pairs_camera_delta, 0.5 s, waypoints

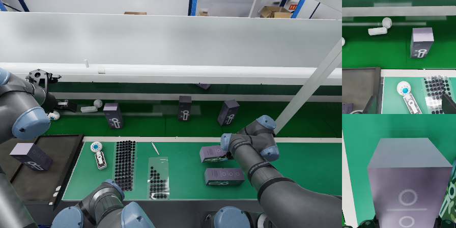R 287 215 923, -44 57 69, 13 80 -59, 64. L -446 -15 678, -6 22 97, 100 0 6, 87. Camera 932, 2 -67 -75

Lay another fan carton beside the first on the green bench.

R: position x=+14 y=+20 z=-12 rotation rx=-5.5 ry=+4.4 rz=+5.3 grip=-41
